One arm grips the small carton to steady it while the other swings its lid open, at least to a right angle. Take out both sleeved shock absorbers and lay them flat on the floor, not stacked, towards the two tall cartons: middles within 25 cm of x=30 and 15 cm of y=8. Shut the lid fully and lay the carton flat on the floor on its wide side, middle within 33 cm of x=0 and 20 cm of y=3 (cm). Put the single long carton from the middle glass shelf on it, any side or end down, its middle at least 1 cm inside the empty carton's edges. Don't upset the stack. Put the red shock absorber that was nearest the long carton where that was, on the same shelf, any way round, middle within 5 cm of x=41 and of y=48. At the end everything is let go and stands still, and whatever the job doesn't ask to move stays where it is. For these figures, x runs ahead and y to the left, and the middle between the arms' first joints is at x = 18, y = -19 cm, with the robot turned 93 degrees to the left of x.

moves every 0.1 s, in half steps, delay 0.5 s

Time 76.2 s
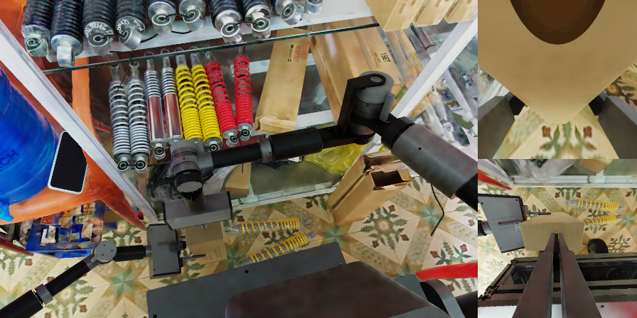C563 R476711303500600499598500520000e560631333 L471759299586547518521500402052e356684222

R500502500e500502500
R496504499501494502500e501508498
R492506498505488505500e501516496
R487508495509482506500e498522493
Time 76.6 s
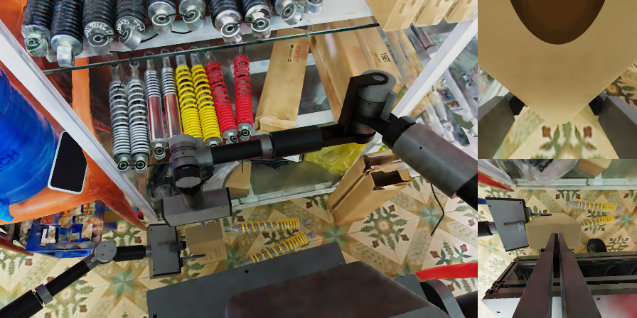C563 R476708304500600499598500520000e560631333 L471759299586547518521500402052e356684222

R481508493511478507500e496530491
R477508494512476509500e499536489
R471506492513472512500e500542485
R467502491517468515500e500546484
R461496490518468517500e501550480
R456488493522468518500e500554477
